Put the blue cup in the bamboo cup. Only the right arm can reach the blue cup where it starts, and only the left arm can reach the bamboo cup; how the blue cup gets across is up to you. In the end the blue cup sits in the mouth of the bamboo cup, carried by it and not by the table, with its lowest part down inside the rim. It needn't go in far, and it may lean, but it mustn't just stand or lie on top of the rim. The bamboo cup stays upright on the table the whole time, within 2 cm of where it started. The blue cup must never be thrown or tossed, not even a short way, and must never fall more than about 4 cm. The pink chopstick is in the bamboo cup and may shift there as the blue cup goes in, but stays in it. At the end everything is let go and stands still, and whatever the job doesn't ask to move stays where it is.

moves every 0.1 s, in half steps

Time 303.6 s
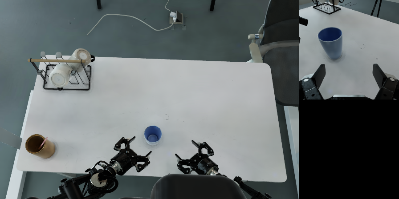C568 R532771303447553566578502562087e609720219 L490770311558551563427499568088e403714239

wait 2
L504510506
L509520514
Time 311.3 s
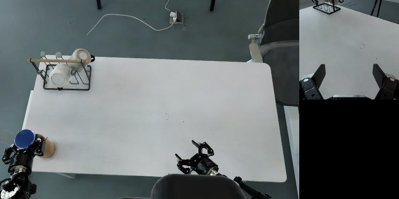C568 R532771303447553566578502562087e609720219 L372754312479551584403499477081e391679212

L500502498500500500509
hold
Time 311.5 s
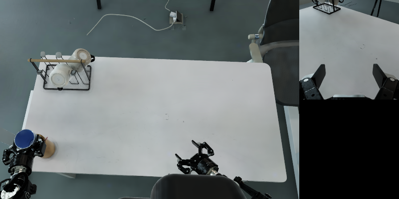C568 R532771303447553566578502562087e609720219 L372754312479551584403499477087e391679212

hold
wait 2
L501494490
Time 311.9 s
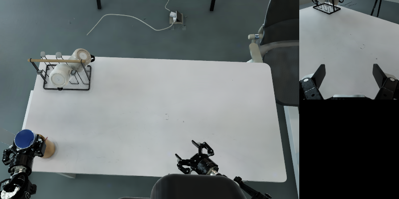C568 R532771303447553566578502562087e609720219 L372753312479550584403499477087e391679212

L505488480
L512478453
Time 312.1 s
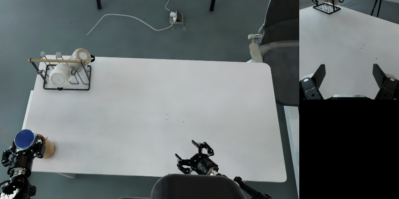C568 R532771303447553566578502562087e609720219 L373751310479549585403499477087e391676211

L515470433
L518476417500506500500
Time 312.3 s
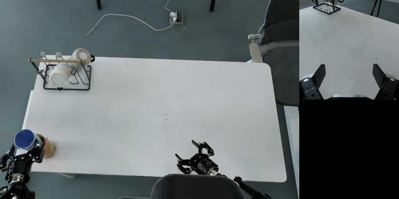C568 R532771303447553566578502562087e609720219 L375746304481548586402499478087e393670207

L517478411506512502500
L508484425506510502500
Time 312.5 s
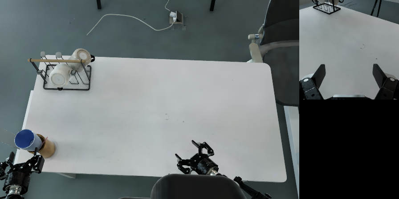C568 R532771303447553566578502562087e609720219 L377743297485545588401499484087e395667202

L501490446504504500500
L499494474e520506467
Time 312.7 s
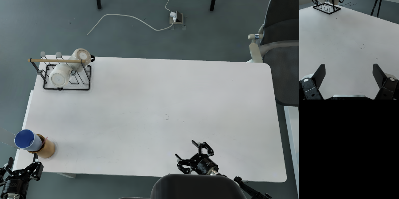C568 R532771303447553566578502562087e609720219 L377742292486544589401499485087e397666198

L497500490e513510477
hold
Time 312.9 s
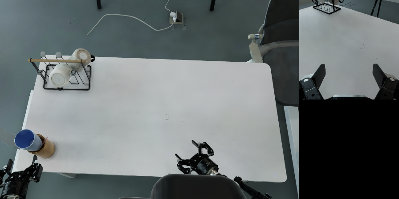C568 R532771303447553566578502562087e609720219 L377742292486544589401499484087e398667196

hold
hold
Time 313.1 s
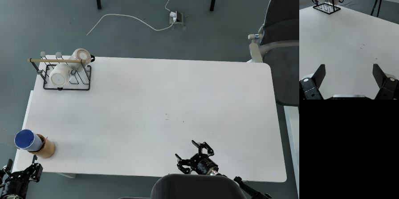C568 R532771303447553566578502562087e609720219 L377742292486543589401499484087e399667196

hold
hold
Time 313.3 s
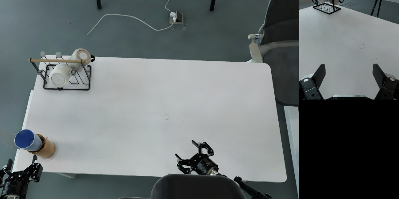C568 R532771303447553566578502562087e609720219 L377742292486543589401499484087e399667196

hold
hold
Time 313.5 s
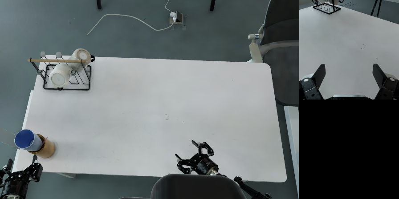C568 R532771303447553566578502562087e609720219 L377742292486543589401499484087e399667196

hold
hold
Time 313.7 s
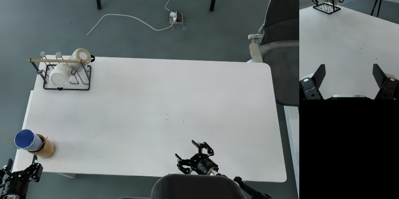C568 R532771303447553566578502562087e609720219 L377742292486543589401499484087e399667196

hold
hold
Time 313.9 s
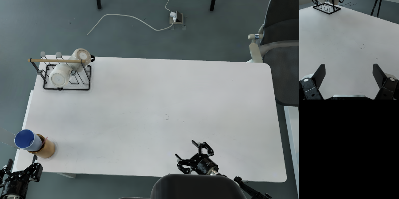C568 R532771303447553566578502562087e609720219 L377742292486543589401499485087e399667196

hold
hold
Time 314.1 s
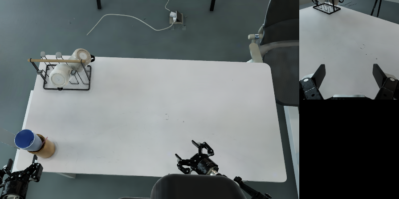C568 R532771303447553566578502562087e609720219 L377742292486543589401499485087e399667196

done
